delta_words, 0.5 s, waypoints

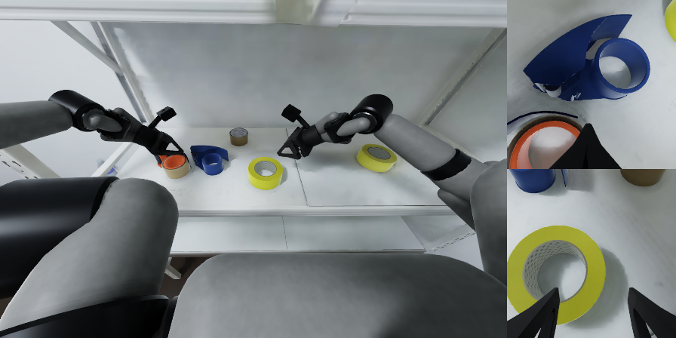R 106 327 427, -61 71 35, 50 0 86, 52. L -246 343 429, 55 76 35, 69 -18 -70, 0. Base. Camera 445, 1 70 71, 100 -1 0

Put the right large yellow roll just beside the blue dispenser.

done
